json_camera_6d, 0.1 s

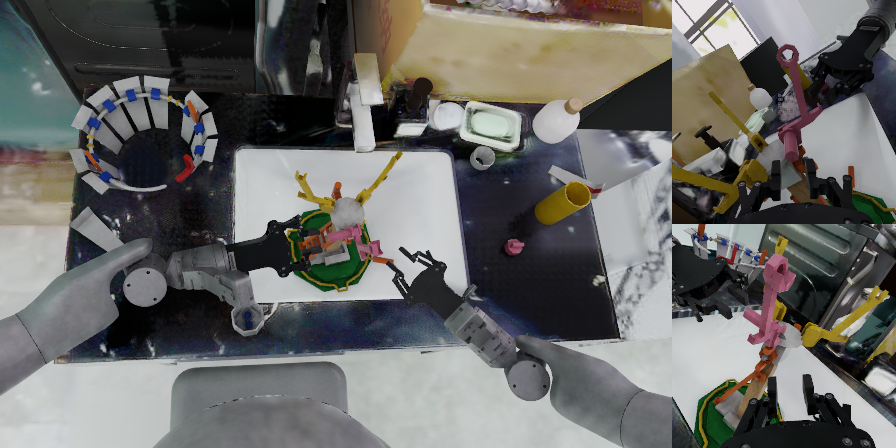R 106 61 830, -72 -66 23, 65 -75 -11, 24. L -40 29 816, 95 -21 24, 14 95 26, 23. Camera 881, 15 -30 -94
{"right": {"position": [0.106, 0.061, 0.830], "rotation": [-0.245, -0.073, -0.967, 0.653, -0.749, -0.109], "gripper": 0.024}, "left": {"position": [-0.040, 0.029, 0.816], "rotation": [0.285, 0.217, -0.934, 0.142, 0.954, 0.265], "gripper": 0.023}}

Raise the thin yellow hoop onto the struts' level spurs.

{"right": {"position": [0.121, 0.056, 0.863], "rotation": [-0.412, -0.070, -0.908, 0.492, -0.856, -0.158], "gripper": 0.024}, "left": {"position": [-0.040, 0.029, 0.816], "rotation": [0.286, 0.217, -0.933, 0.141, 0.954, 0.265], "gripper": 0.024}}
